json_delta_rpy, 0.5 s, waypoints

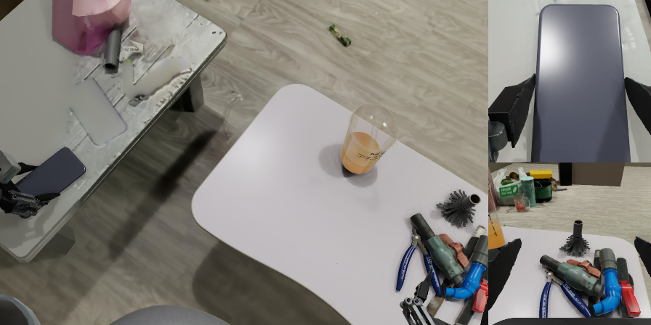R 424 -201 138, 96 16 -24, 16 -99 -1, 92. L 177 523 9, 61 -12 -79, -20 -98 0, 75. Camera 134 11 930, 31 22 -93, 58 -82 0

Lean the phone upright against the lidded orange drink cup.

{"right": {"position": {"x": -6.8, "y": 54.6, "z": 30.6}, "rotation": {"roll": 11.9, "pitch": -4.5, "yaw": 16.7}}, "left": {"position": {"x": 46.5, "y": -86.5, "z": 71.9}, "rotation": {"roll": -16.6, "pitch": -8.3, "yaw": -5.6}, "grip": 0.70}}
